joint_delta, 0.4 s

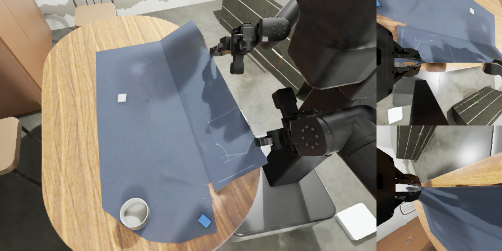R joints 50 -27 18 -119 115 49 64, 121 -431 122, 28 -64 -72, 95 10 28, 9. L joints -12 63 -83 -147 15 58 3, 76 67 119, 7 -46 -88, -99 -10 -2, 9. Camera 390 397 749, -10 -57 -82, -99 17 1

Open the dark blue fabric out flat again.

R498480502554357482383491 L513432473602481493506491
